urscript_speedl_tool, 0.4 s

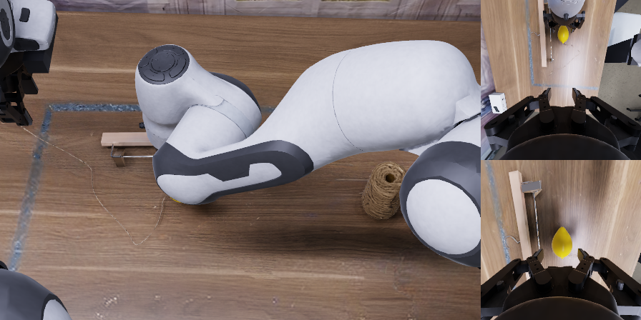R -106 948 485, -1 100 2, 2 2 -100, 74. L -318 724 487, -1 100 0, 1 0 -100, 47. Camera 1036, 0 88 47, 100 0 0

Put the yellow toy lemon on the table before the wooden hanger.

speedl(in_tool([-0.039, 0.012, -0.129, 0.00, 0.01, 0.00]), a=5) # right
rq_move(33) # right
speedl(in_tool([0.000, 0.000, 0.000, 0.00, 0.00, 0.00]), a=5) # left
rq_move(113) # left
